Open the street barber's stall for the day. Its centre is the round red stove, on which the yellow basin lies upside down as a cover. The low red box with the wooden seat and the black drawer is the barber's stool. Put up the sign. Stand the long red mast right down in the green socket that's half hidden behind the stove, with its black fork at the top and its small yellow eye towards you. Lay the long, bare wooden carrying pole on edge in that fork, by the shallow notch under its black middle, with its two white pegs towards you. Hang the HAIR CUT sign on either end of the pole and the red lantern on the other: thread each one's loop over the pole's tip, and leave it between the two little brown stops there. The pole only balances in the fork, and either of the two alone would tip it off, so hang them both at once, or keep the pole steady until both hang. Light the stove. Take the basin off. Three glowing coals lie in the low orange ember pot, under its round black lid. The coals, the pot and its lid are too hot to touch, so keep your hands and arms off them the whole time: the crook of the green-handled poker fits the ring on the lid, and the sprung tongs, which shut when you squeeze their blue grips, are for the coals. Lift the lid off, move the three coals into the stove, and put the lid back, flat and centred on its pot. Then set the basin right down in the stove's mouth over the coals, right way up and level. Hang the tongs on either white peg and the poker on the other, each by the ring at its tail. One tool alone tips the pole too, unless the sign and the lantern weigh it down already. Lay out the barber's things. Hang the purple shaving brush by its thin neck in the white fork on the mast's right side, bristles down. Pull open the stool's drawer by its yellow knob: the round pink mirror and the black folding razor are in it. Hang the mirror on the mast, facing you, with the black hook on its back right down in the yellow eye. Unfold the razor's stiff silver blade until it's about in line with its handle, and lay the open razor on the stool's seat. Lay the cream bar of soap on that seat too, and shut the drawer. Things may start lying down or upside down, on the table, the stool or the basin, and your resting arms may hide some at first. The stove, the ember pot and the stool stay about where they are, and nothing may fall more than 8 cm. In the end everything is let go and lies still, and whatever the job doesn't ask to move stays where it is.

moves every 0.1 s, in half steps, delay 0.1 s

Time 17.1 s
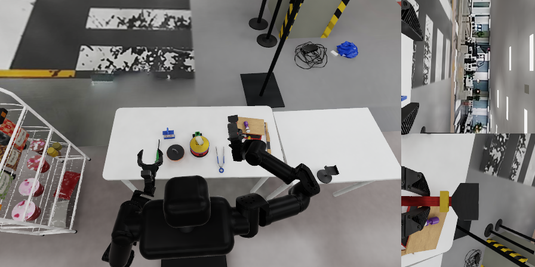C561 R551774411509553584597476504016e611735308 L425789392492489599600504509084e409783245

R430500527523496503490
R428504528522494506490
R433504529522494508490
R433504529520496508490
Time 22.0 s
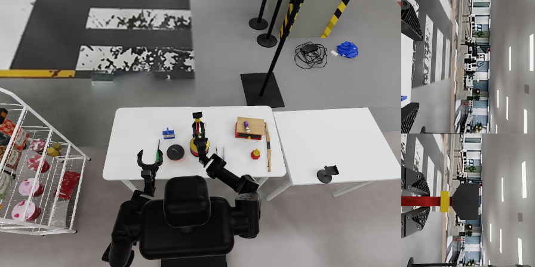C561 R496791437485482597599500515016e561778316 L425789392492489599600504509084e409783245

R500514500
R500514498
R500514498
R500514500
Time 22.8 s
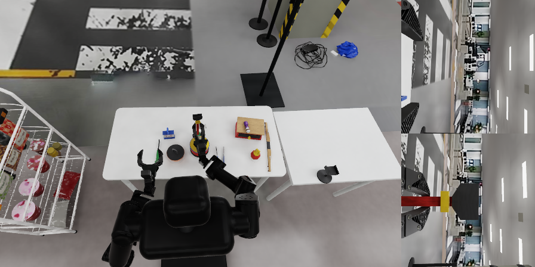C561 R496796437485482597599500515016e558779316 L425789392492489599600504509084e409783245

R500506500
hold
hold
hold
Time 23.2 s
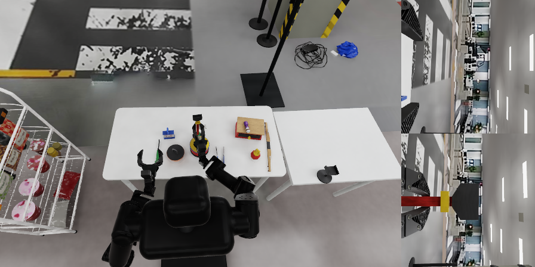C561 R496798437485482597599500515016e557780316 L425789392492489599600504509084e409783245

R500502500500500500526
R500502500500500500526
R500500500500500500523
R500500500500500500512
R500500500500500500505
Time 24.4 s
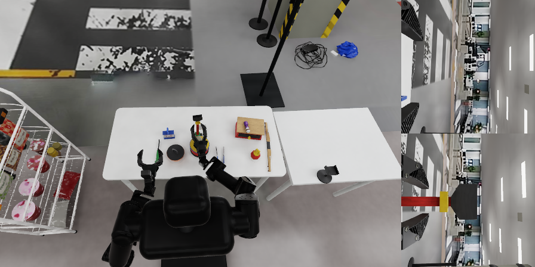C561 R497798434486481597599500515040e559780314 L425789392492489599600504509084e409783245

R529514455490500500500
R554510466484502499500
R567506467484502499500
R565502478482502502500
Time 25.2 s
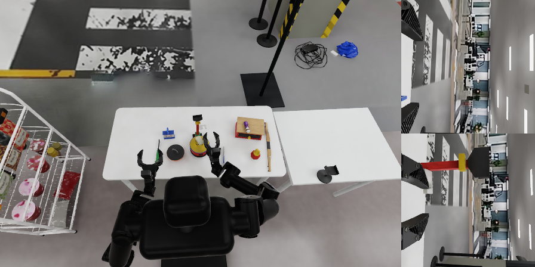C561 R518803422488503599599503512040e586773304 L425789392492489599600504509084e409783245

R562502495482502500500
R579500497479504498500
R549494498488502501500
R546496496488500501500
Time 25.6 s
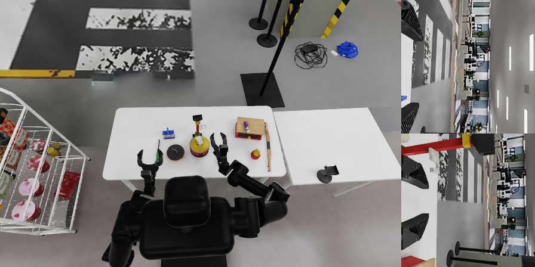C561 R530803421490516598599504509040e595767301 L425789392492489599600504509084e409783245

R560504493482502500500
R579500495481504496500
R549494498487502499500
R549496498487502499500
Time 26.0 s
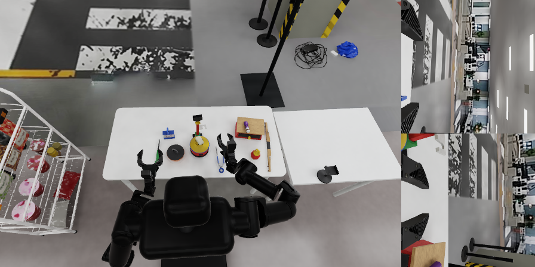C561 R542805420492528596600505507040e603758299 L425789392492489599600504509084e409783245

R560502495482502500500
R578498500481502498500
R549492502489500498500
R551492501487502499500
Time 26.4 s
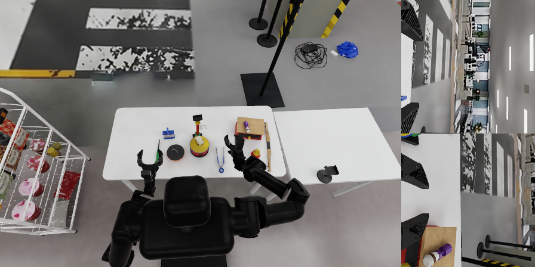C561 R553806419493539592600505506040e610749297 L425789392492489599600504509084e409783245

R560500495482502500500
R578492502481504498500
R552492503489502498500
R554492503489502498500
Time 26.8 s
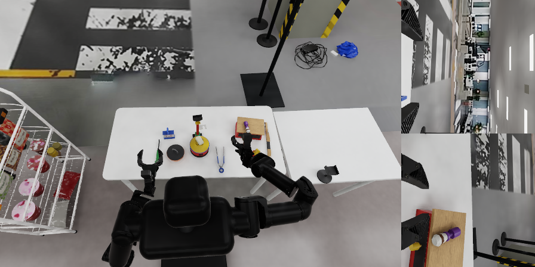C561 R565807418494551586600506504040e614740296 L425789392492489599600504509084e409783245

R565500496481502498500
R584494500481504496500
R554490505489504498500
R554496503487504499500
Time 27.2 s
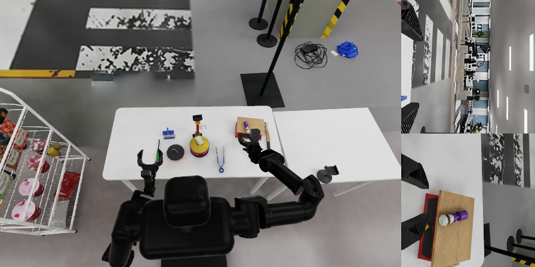C561 R576808417495561579600505502040e616733296 L425789392492489599600504509084e409783245

R563502497482502500500
R584494502481504498500
R559490506489504498500
R555500500487504499500
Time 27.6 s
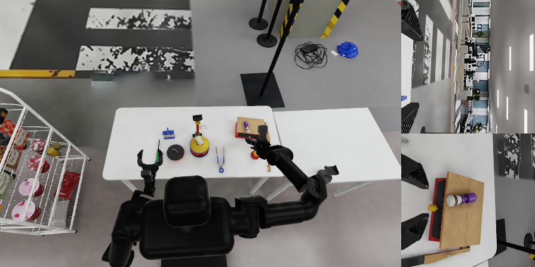C561 R588809416497570571600505500040e617730296 L425789392492489599600504509084e409783245

R561512491480504500500
R576512494479506498500
R549502502487504499500
R544514497487504499500e489522517
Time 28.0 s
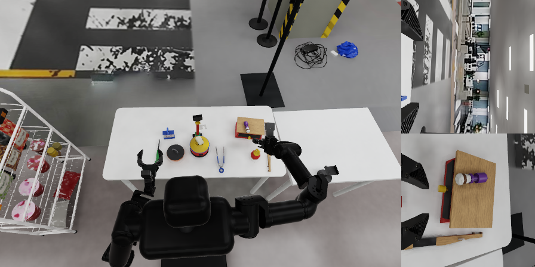C561 R600812413499579561600504497040e616731299 L425789392492489599600504509084e409783245

R547528488482502502500
R562538483478504501500
R543520493485504499500
R535524490488504501500
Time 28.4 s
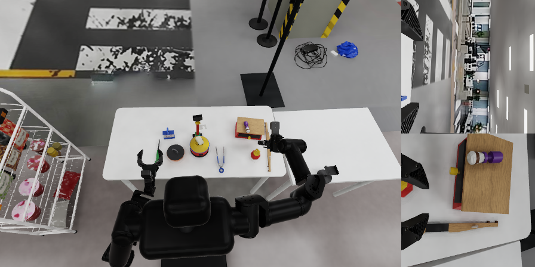C561 R610818410500587550600502496040e613735304 L425789392492489599600504509084e409783245

R539540481482504502500
R548548477480504500500
R530528489485504499500
R527522490487504499500
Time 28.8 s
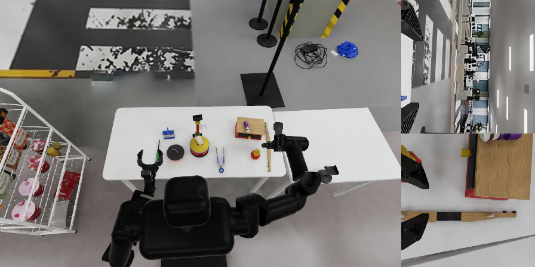C561 R618826407501592539600502493040e610737309 L425789392492489599600504509084e409783245

R523524491490502500500
R524524489490502500500
R518518490492502500500
R513512495494502501500
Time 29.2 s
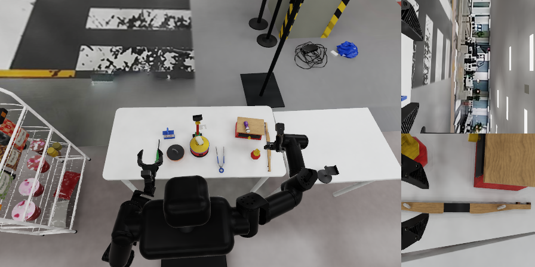C561 R622830404502595532600501492040e607738314 L425789392492489599600504509084e409783245

R511510496494502501500
R511510496
R509510496496500499500
R511510496
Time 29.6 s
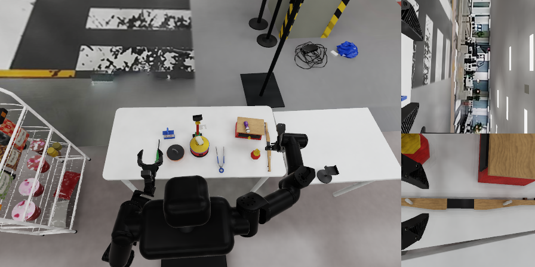C561 R625833403502596529600501491040e605739317 L425789392492489599600504509084e409783245

R506508499496500501500
R508504498
hold
hold
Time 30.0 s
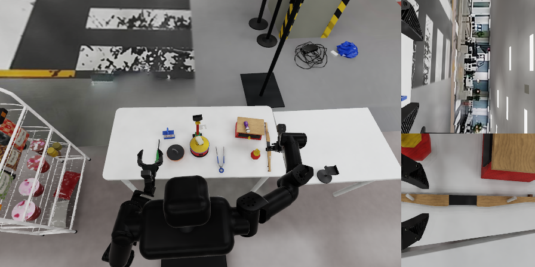C561 R626835402502596526600500491040e603739320 L425789392492489599600504509084e409783245

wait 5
R499524506500502500506
R499544513500502500505
R496550511
R500538510
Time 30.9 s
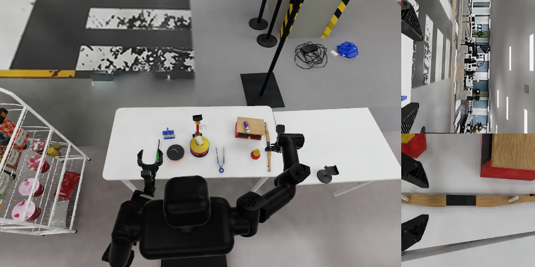C561 R626841404502596526600501491044e600741323 L425789392492489599600504509084e409783245

R502526508
R501520506
R501518506
R501518506
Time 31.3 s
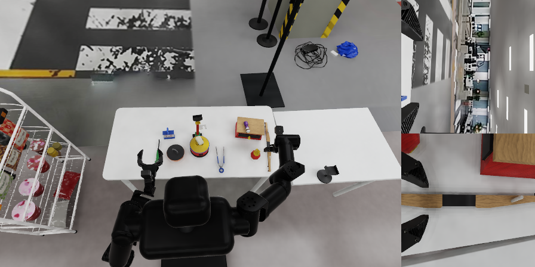C561 R626845405502596526600501490045e596743326 L425789392492489599600504509084e409783245

R499516506
R501514504
R501514504
R501514506e471504525
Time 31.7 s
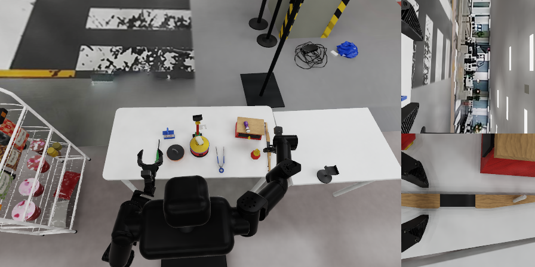C561 R626849406502596526600501490045e592744329 L425789392492489599600504509084e409783245

R499508504e478502519
hold
Re491500506
Re491500506
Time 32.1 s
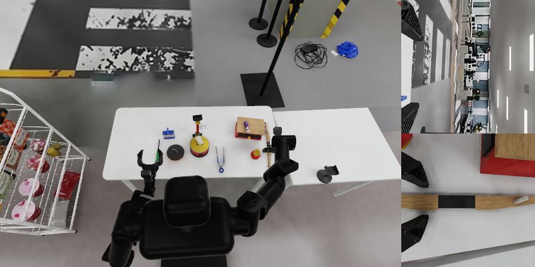C561 R626850407502596526600501490045e590744331 L425789392492489599600504509084e409783245

Re491500506
Re491500506
Re491500506
Re491500508
Re491500508
Re491502506
Re491502506
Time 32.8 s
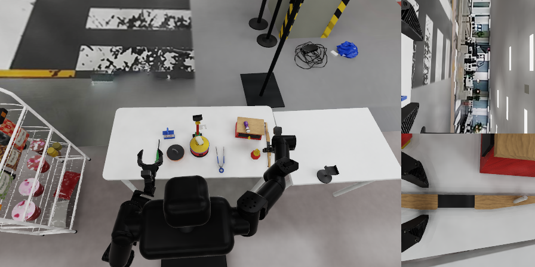C561 R626850407502596527600500491045e590744331 L425789392492489599600504509084e409783245

R496502499e491502506
R495504497e490502508
R500502498e490502508
Re490502508
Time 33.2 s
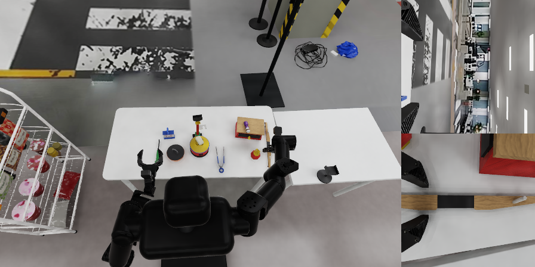C561 R626850407502596526600500491045e590744331 L425789392492489599600504509084e409783245

Re491500508
R496502501e491500506
Re491500506
hold
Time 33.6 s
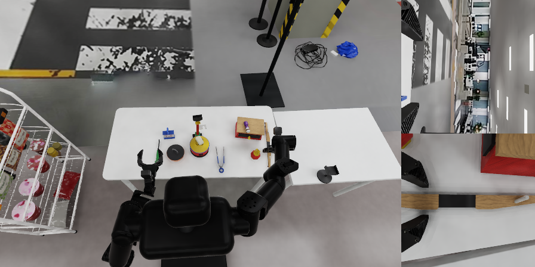C561 R626850406502597526600501490045e590744331 L425789392492489599600504509084e409783245

hold
hold
hold
hold
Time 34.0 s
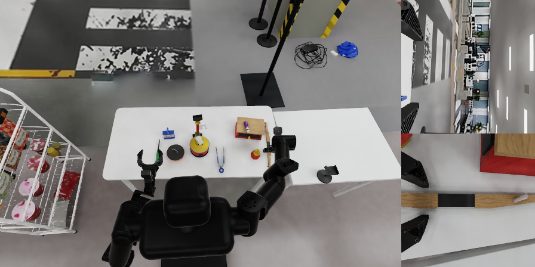C561 R626850407502596526600500490045e590744331 L425789392492489599600504509084e409783245

hold
R500500500498500500460
R500500498498500500460
R500498500500500500462
R497502497500500500476
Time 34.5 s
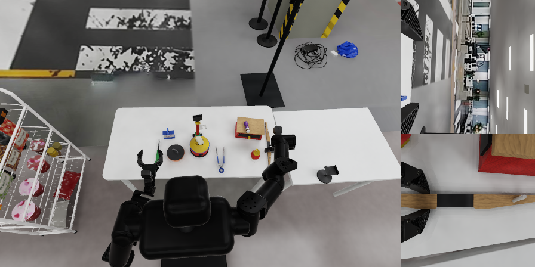C561 R626849407502596526600501491024e589744332 L425789392492489599600504509084e409783245

R501502496498500500476
R502502498498500500476
R499454494502504500490
R492408493506506501490
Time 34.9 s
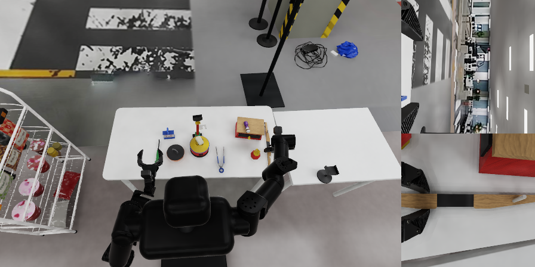C561 R625848406502597526599501489024e593743328 L425789392492489599600504509084e409783245

R486378493515510503490
R468380495520516508490
R470386484520518508490
R476384485520518506490
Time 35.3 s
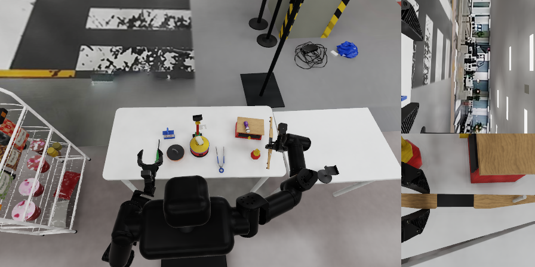C561 R621824404501593537597508477024e609736310 L425789392492489599600504509084e409783245

R476388483520518506490
R473390481520518506490
R475394477519518504490
R472394475517518504490
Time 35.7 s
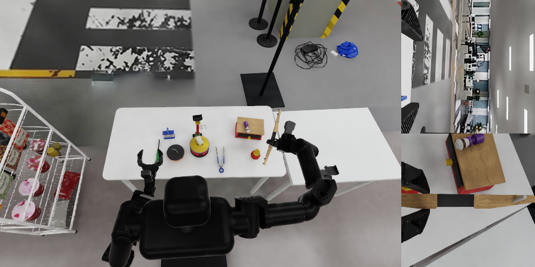C561 R616803402502587549592518466025e617723295 L425789392492489599600504509084e409783245

R471400471515516505490
R471404469516516507490e479356451
R470398474518516508490e474382446
R468396476517516511490
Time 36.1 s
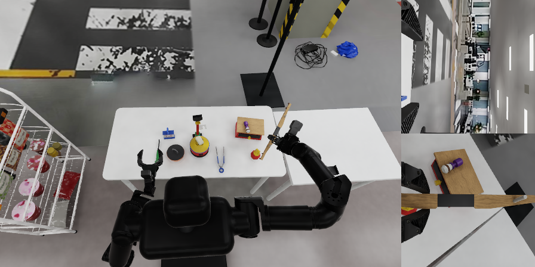C561 R611780399504580560585529456025e617695283 L425789392492489599600504509084e409783245

R445406483519518514490
R431408494526520515490
R418448497521514514490
R421478505515510511490
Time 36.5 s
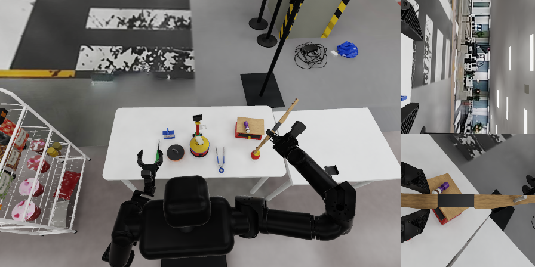C561 R601762397506570571575544451025e614685273 L425789392492489599600504509084e409783245

R418496507512510510490
R444496504508506507490
R442498504508504509490
R439496513512508508490
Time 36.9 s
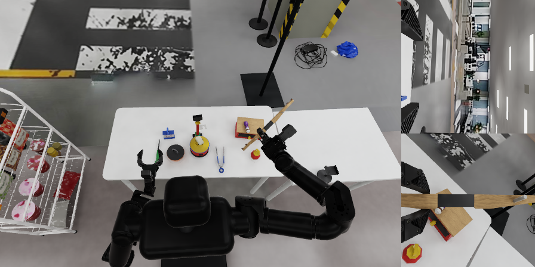C561 R588760398507564576569552450025e616690274 L425789392492489599600504509084e409783245

R417502512512506510490
R442504504506504509490
R442502504506504509490
R437498512512506510490
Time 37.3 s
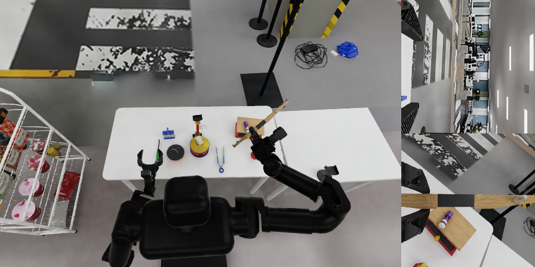C561 R577760401508559581563560450025e618699281 L425789392492489599600504509084e409783245

R416504510513504514490
R446506504506504509490
R446504504506504511490
R437498512510506510490
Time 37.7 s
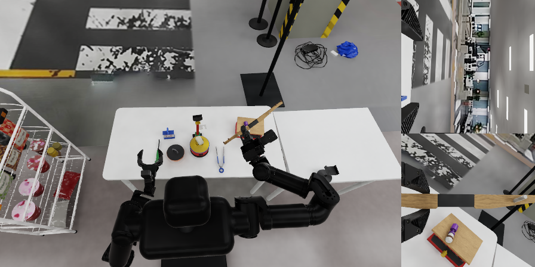C561 R565759403508553585557567453025e619717291 L425789392492489599600504509084e409783245

R421506511511506514490
R448508507506504511490
R448506507506504511490
R441496513512506510490
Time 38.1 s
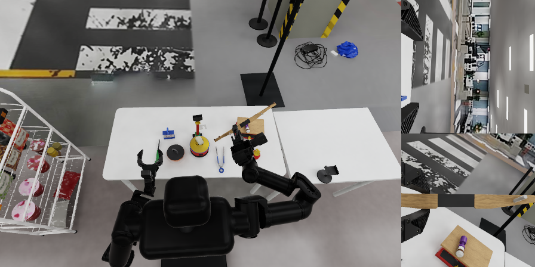C561 R553760405508547588550574456025e613740299 L425789392492489599600504509084e409783245

R421504513511504512490
R451506509506504509490
R451502509508504509490
R439498513512506510490
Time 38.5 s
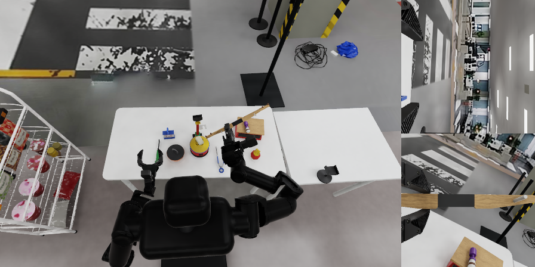C561 R541759408509539592543581461025e600757307 L425789392492489599600504509084e409783245

R421504513511504512490
R451506509506504509490
R451502509508504509490e438550507
R441498513510504510490e419558503
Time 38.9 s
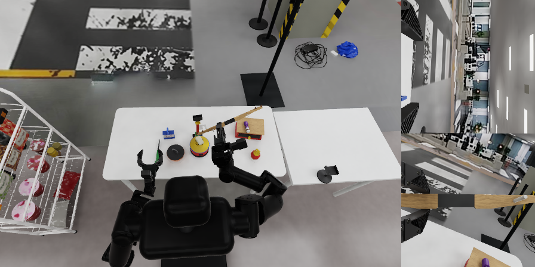C561 R530759410510534594537586465025e588767311 L425789392492489599600504509084e409783245

R425508512511504512490
R455504508508504509490
R451510511506502509490
R442504517511502512490
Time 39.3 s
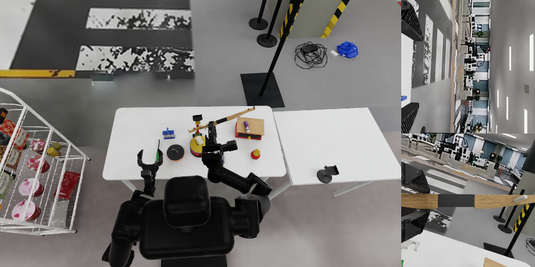C561 R519759412510527596530591471025e573776312 L425789392492489599600504509084e409783245

R424510518511502514490e408538489
R453506512508502509490e435528485
R461518519506502509490
R456516534513504512490
